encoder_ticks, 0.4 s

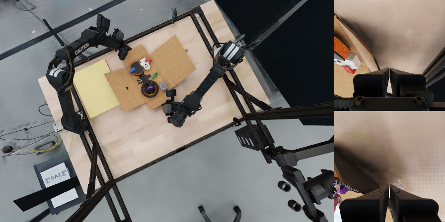R joints 27 120 72 -21 40 34, -91 -23 28, 46 53 -72, -88 36 -31, 0. L joints 46 137 102 -33 39 32, 304 15 33, -22 -66 -72, 96 -1 -29, 0. Camera -201 4 871, 8 -3 -100, -43 -90 -1
2355,3417,2868,1813,2509,2434,0,2576,3602,3211,1677,2495,2415,0

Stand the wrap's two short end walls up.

2316,3371,2845,1816,2495,2393,0,2549,3547,3152,1693,2488,2385,0
